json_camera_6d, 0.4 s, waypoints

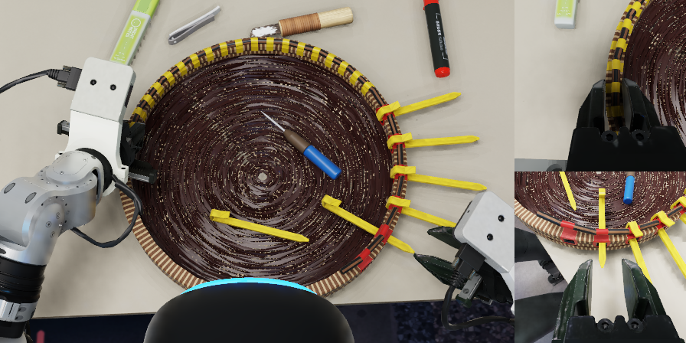R 177 77 812, -69 -21 69, 55 -78 30, 25. L -141 -49 897, 20 -42 88, 97 24 -11, 14. Camera 864, -1 -36 -93
{"right": {"position": [0.177, 0.077, 0.812], "rotation": [-0.479, -0.587, -0.653, 0.546, -0.781, 0.302], "gripper": 0.025}, "left": {"position": [-0.141, -0.049, 0.897], "rotation": [0.163, -0.876, -0.453, 0.965, 0.237, -0.110], "gripper": 0.014}}

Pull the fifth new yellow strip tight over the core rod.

{"right": {"position": [0.171, 0.081, 0.822], "rotation": [-0.476, -0.589, -0.653, 0.546, -0.780, 0.306], "gripper": 0.026}, "left": {"position": [-0.141, -0.049, 0.897], "rotation": [0.163, -0.876, -0.453, 0.965, 0.237, -0.111], "gripper": 0.000}}
